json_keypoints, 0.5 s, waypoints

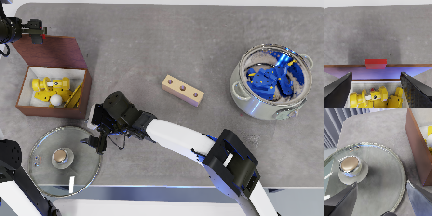R 269 231 105, -1 85 -53, 99 -7 -13, 61. L 492 371 293, 63 -3 -77, -4 -100 0, 61. Camera 2 1 882, 41 0 -91, 1 -100 1
{"right": {"points": [270.8, 129.4, 169.0, 229.2, 233.8, 110.3, 309.6, 228.4, 100.1]}, "left": {"points": [416.6, 375.0, 385.8, 490.7, 330.9, 293.0, 494.2, 411.9, 292.7]}}

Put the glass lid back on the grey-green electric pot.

{"right": {"points": [229.5, 167.0, 134.9, 173.7, 263.5, 74.2, 255.2, 275.4, 74.2]}, "left": {"points": [416.5, 375.0, 385.6, 490.7, 330.7, 293.0, 494.2, 412.2, 292.7]}}
